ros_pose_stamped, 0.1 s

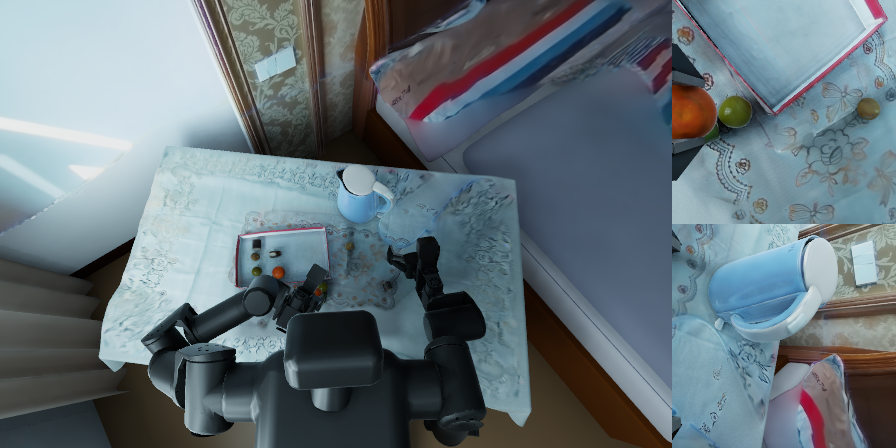R 365 -222 220, 82 13 -55, 15 -99 -1, 107. L 237 62 76, 32 -22 -92, -57 -82 0, 36. Camera 64 -15 1219, 34 0 -94, -2 -100 -1
right_pose: {position: {x: 0.3646, y: -0.2224, z: 0.2200}, orientation: {x: -0.878, y: -0.062, z: -0.472, w: 0.040}}
right_gripper: {position: 0.1066}
left_pose: {position: {x: 0.2374, y: 0.0620, z: 0.0763}, orientation: {x: 0.936, y: -0.292, z: 0.188, w: 0.061}}
left_gripper: {position: 0.0365}

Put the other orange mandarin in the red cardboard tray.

left_pose: {position: {x: 0.2701, y: 0.0825, z: 0.0801}, orientation: {x: 0.939, y: -0.281, z: 0.192, w: 0.057}}
left_gripper: {position: 0.0258}
